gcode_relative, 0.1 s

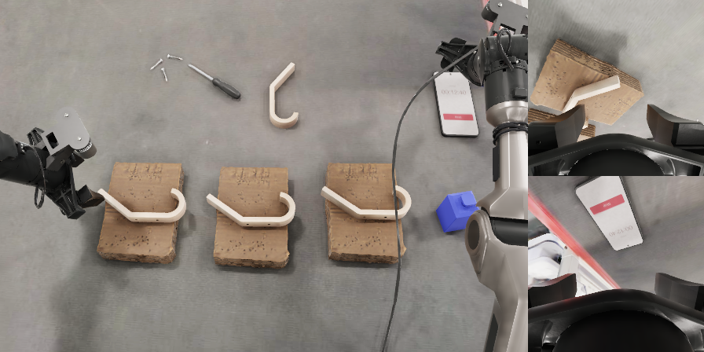R 610 -398 164, 53 -23 -82, 42 91 2, 85. L 394 286 127, 28 -32 -91, 84 54 7, 76. Camera 15 -15 868, 47 0 -88, 1 -100 0

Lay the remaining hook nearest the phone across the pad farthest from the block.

T1 G91 G1 X0.0 Y0.0 Z0.0 A0.0 B0.0 C0.0 S85.8
T2 G91 G1 X5.9 Y16.8 Z4.5 A-2.1 B-1.4 C5.2 S85.8
